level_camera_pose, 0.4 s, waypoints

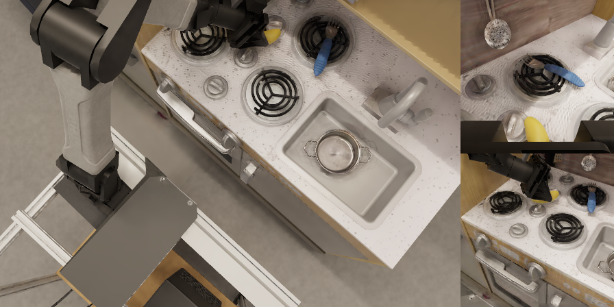R 67 791 402, 85 52 3, 9 -8 -99, 24. Camera 884, 0 98 19, 100 0 0
R517698351585552503509492401024

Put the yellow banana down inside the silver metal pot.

R537688316569566531544496410000
